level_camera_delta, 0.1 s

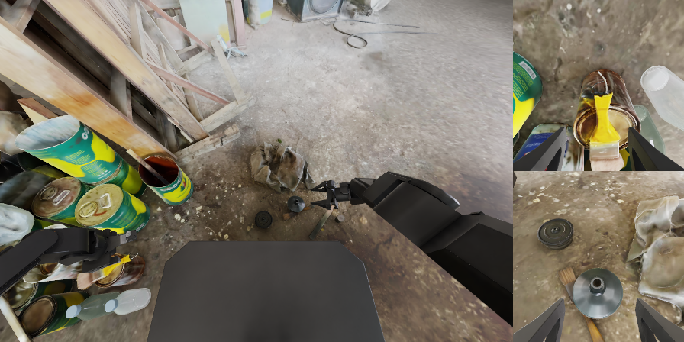R 247 700 281, -84 53 13, 16 1 99, 59. L -457 627 52, -5 100 -3, 41 -1 -91, 50. Base. Camera 842, 0 86 50, 100 0 0

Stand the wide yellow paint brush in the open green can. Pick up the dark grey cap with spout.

R499503500500500500501 L500504500500500500499 B500500500
